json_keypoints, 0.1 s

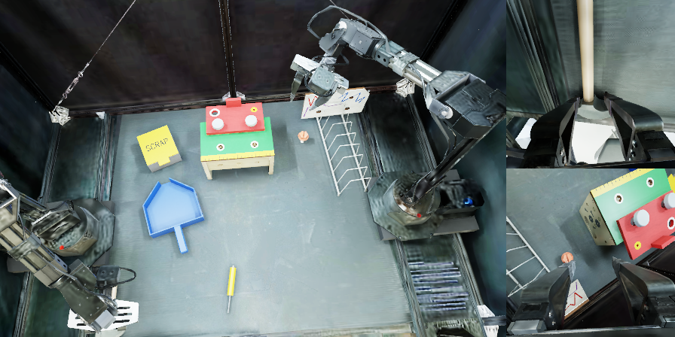R 255 -187 216, -29 42 -86, 44 86 27, 50. L -242 357 24, -5 20 -98, 0 -98 -20, 32. Camera -287 -20 983, 42 -2 -91, -9 -100 -2
{"right": {"points": [290.3, -237.9, 318.7, 240.0, -217.0, 206.2, 270.5, -157.3, 225.2]}, "left": {"points": [-236.4, 332.8, 141.6, -242.3, 331.5, 18.9, -242.3, 382.8, 29.6]}}

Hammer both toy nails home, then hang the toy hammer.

{"right": {"points": [290.5, -238.0, 318.6, 240.1, -217.1, 206.2, 270.7, -157.4, 225.2]}, "left": {"points": [-233.3, 337.2, 137.2, -237.4, 337.8, 14.5, -237.0, 388.3, 25.7]}}
